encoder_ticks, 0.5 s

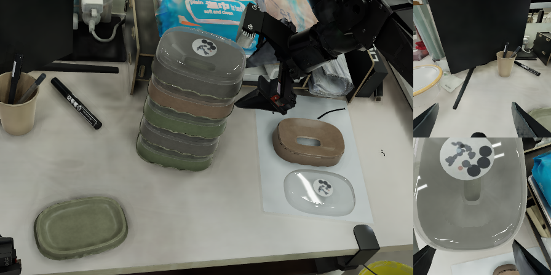R joints 16 116 117 -66 -27 -47, 438 -94 205, 21 54 -82, 94 -35 0, 87. L joints 1 2 1 -5 -6 2, 244 328 142, 98 12 -13, 12 -99 -4, 88. Camera -105 192 772, 59 -27 -76, -17 -96 21
2226,3368,3377,1300,1740,1510,87,2056,2066,2059,1993,1977,2074,88

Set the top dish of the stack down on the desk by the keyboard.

2229,3368,3368,1314,1746,1513,88,2056,2066,2059,1993,1977,2074,88
